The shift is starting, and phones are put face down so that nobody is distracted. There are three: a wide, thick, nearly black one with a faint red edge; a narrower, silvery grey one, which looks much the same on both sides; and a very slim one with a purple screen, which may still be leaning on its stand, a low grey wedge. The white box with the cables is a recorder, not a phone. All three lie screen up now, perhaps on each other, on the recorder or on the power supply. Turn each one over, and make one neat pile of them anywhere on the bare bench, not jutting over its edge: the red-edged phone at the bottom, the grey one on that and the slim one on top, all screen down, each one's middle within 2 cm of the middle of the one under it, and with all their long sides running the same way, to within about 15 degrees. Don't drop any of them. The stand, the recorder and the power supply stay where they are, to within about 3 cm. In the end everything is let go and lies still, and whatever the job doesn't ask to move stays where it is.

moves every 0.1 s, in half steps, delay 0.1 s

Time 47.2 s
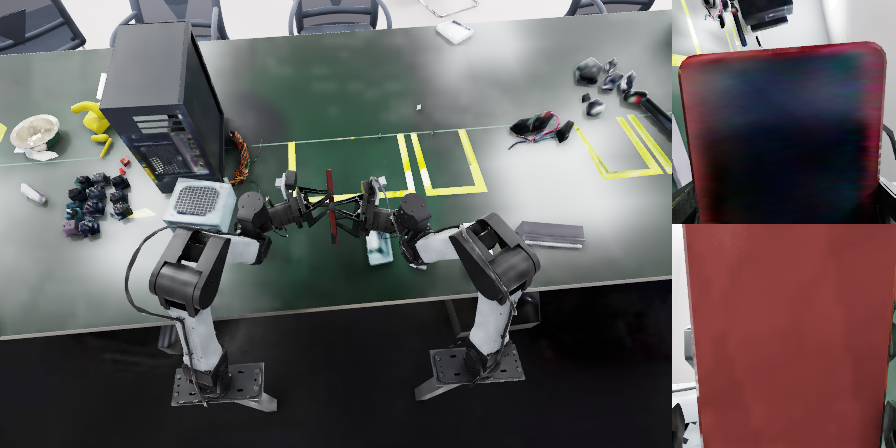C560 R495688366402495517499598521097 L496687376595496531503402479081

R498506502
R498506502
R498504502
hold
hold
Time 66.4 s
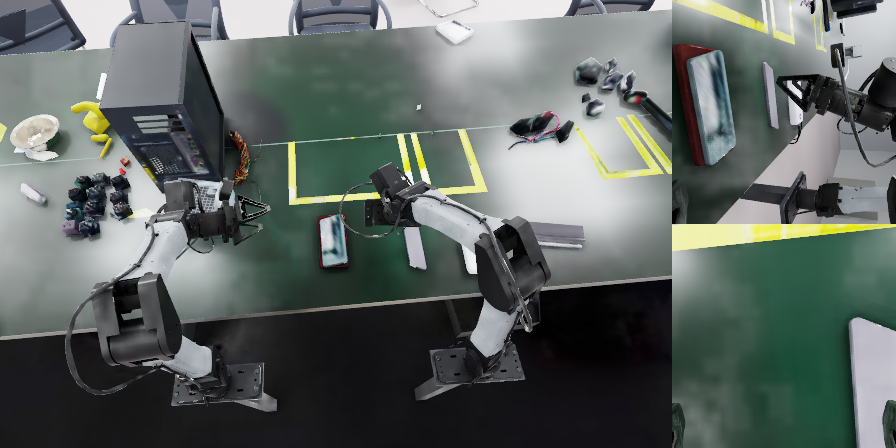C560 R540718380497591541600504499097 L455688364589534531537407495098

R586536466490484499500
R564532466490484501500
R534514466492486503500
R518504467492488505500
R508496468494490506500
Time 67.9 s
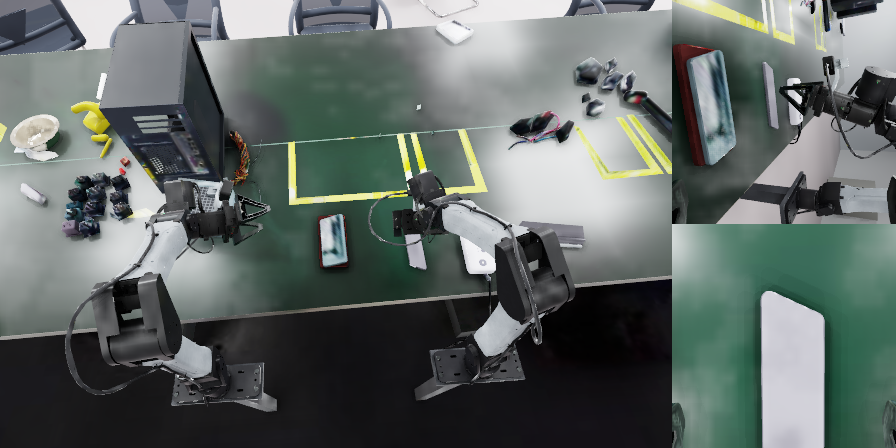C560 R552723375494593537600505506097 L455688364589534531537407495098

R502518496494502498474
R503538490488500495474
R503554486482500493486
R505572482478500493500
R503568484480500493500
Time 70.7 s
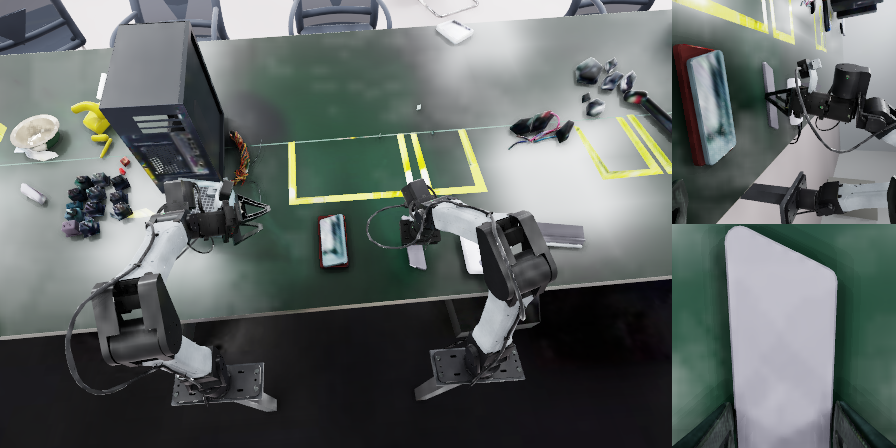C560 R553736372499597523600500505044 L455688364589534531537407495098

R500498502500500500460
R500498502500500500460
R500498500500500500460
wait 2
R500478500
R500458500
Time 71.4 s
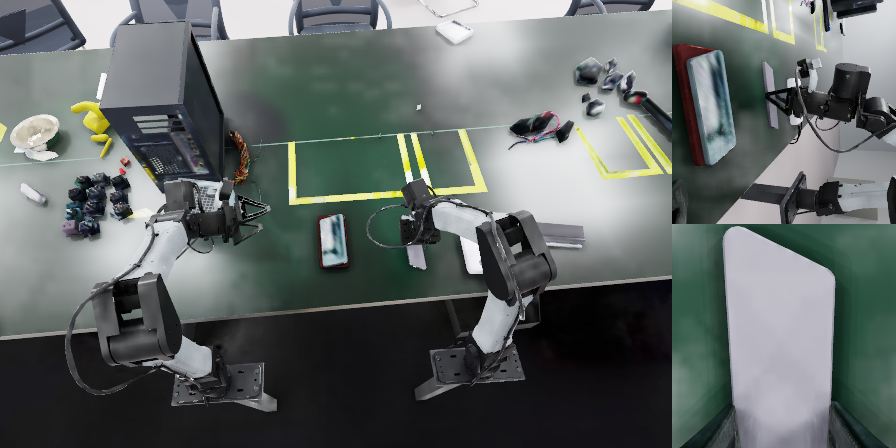C560 R554735371499598522600500505044 L455688364589534531537407495098

R498426504
R493396512508500503490
R457382519516500507490
R422384525519500509490
R375420516519500509490
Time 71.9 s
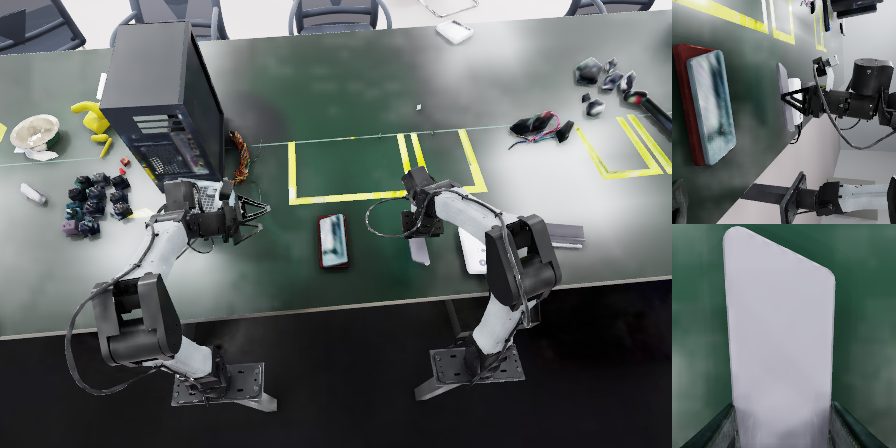C560 R549721371499598520600500506044 L455688364589534531537407495098

R351452508517502509490
R341482505511506509490
R346500502508508507490
R347502504508510505490
R345496508512510507490
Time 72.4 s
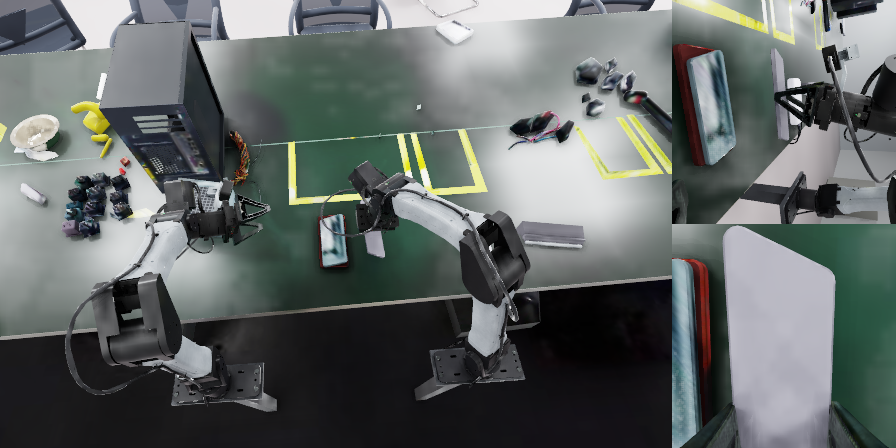C560 R515717372492596526599506509044 L455688364589534531537407495098

R365506509510510505490
R391520507506510500490
R444542502501510492490
R480554503499508488490
R502548500497506486490
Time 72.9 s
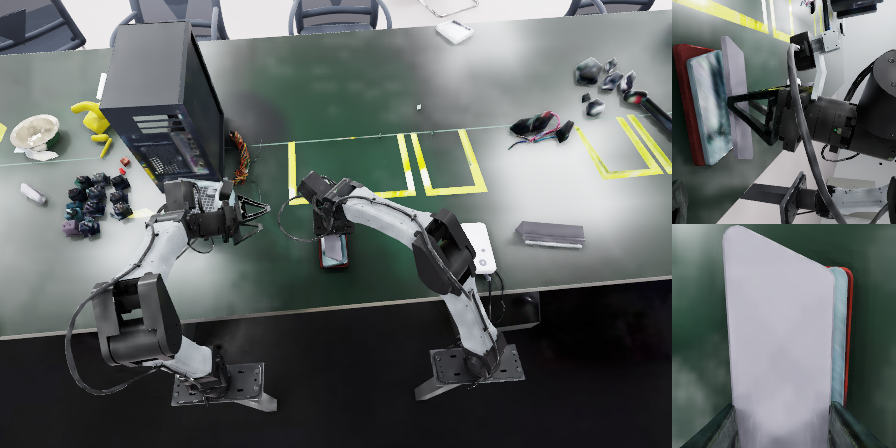C560 R495724372493597525600506506044 L455688364589534531537407495098

R504536502499502488490
R502520504503500492490
R500512504504500494490
R500506504504500494490
R500506504504500494490
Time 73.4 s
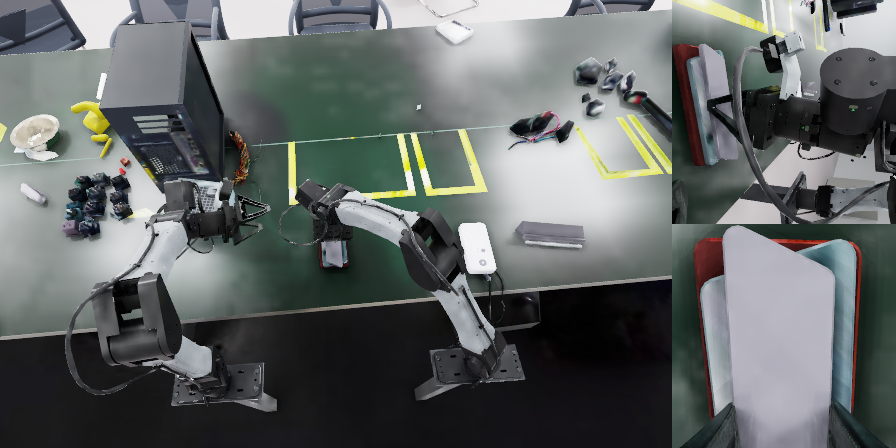C560 R496730372498598522600501505044 L455688364589534531537407495098

R500504504504500496490
R500504502
R500504502504498496490
R500504502504498496490
R500504502504498496490
R500504502
hold
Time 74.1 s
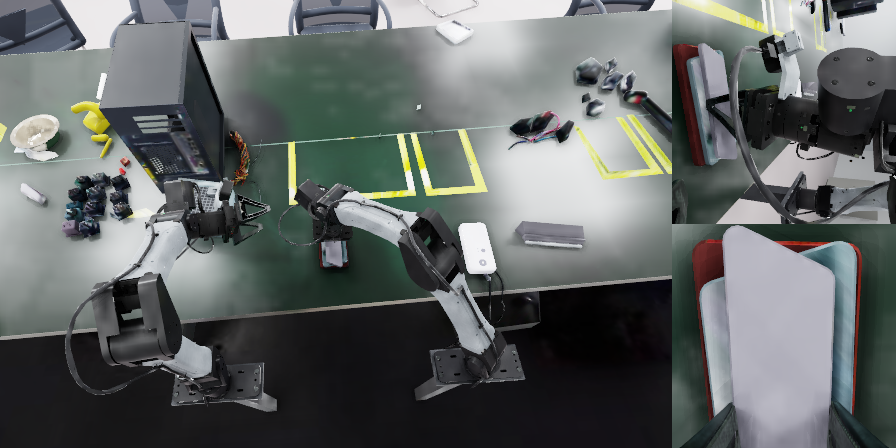C560 R496730372499597523600500505044 L455688364589534531537407495098

hold
hold
hold
R500498500502500498540
R500494502502500500540
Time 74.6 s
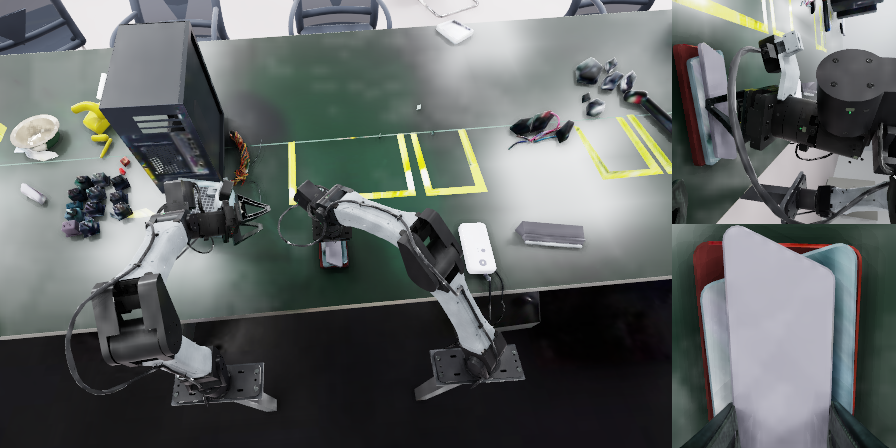C560 R495730372499597524600500505051 L455688364589534531537407495098

R498486502502500502532
R498478500502500504500
R494462500503500508500
R492446501505500510500
R492426501509500515500
R490404503511500519500
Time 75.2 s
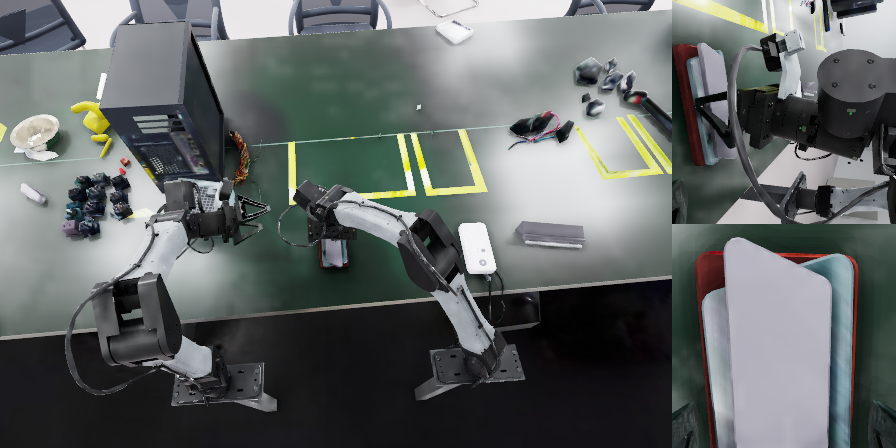C560 R495729373499597526600499505083 L455688364589534531537407495098

R492392505507500515506
R496394504502500506506
R498398506498500502509
R499406508496500500507
R501438508492500497506
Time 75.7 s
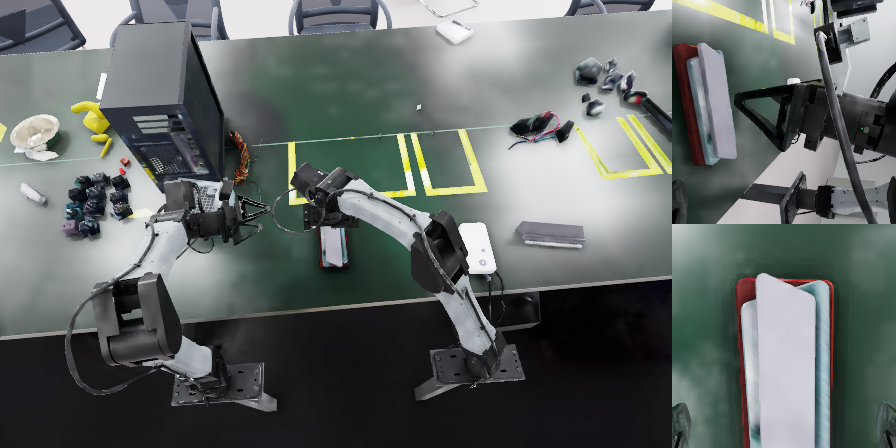C560 R494708374497596528600502505094 L455688364589534531537407495098

R504466506490500495500
R504488504492500497500
R504496504
R508498501
R508498499
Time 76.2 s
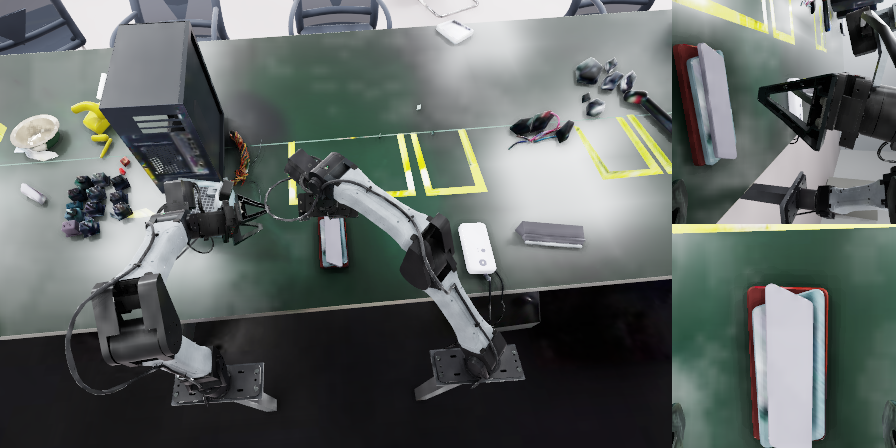C560 R493704375499596527600500505097 L455688364589534531537407495098

R508500497
R508500497
R506502498
R504500500
hold
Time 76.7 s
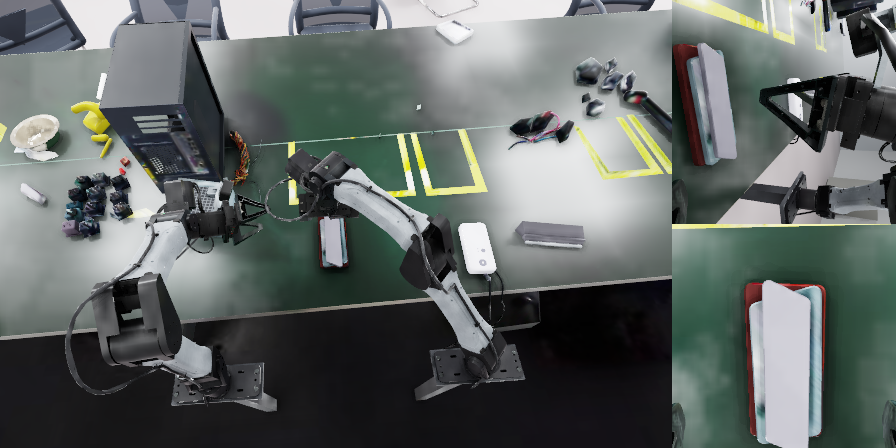C560 R494704375499597525600499505097 L455688364589534531537407495098

hold
hold
hold
hold
hold
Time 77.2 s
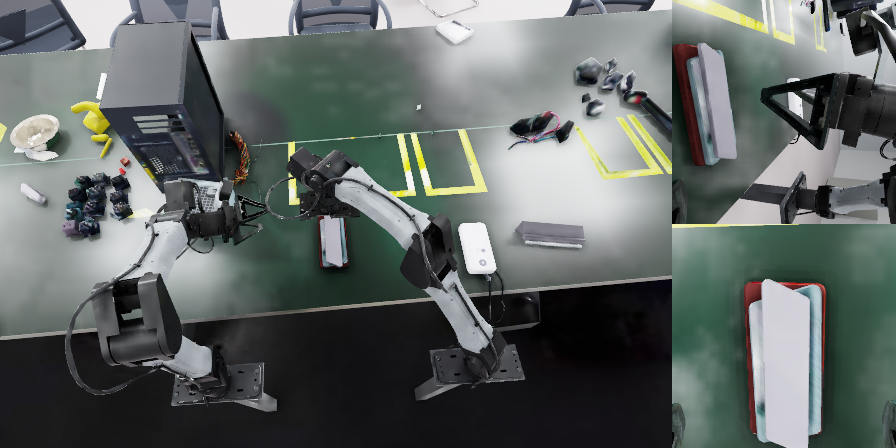C560 R494704375499597524600500505097 L455688364589534531537407495098

hold
hold
hold
hold
hold
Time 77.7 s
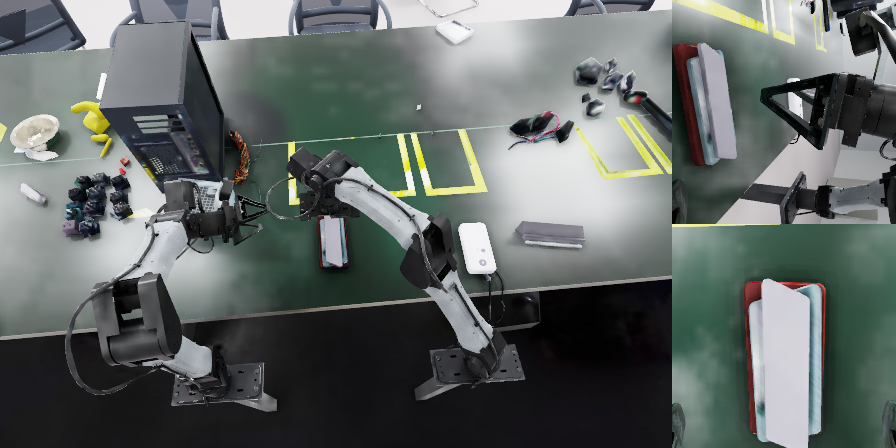C560 R494704375499597524600500505097 L455688364589534531537407495098

hold
hold
hold
hold
hold
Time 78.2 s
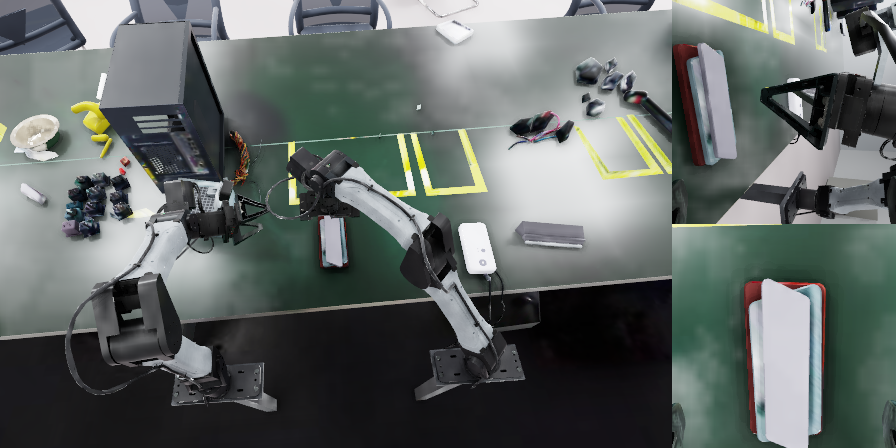C560 R494704375499597524600500505097 L455688364589534531537407495098

done
